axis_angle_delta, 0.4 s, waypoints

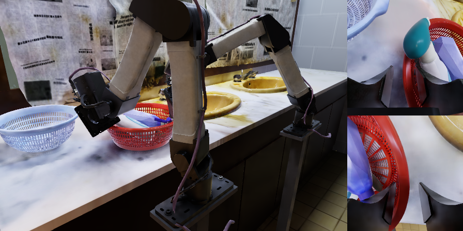R 327 62 57, 52 9 -85, -16 -97 -20, 44. L 397 327 77, 86 -34 -37, -19 -91 38, 43. Camera -296 663 367, 69 -65 -33, -69 -73 0

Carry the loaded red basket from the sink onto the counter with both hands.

right position: 0.2 0.3 1.0; rotation: 0.71 -0.13 -0.69 3.5; gripper: 4.3
left position: -0.5 -0.3 -0.5; rotation: -0.68 0.62 0.39 4.0; gripper: 4.3
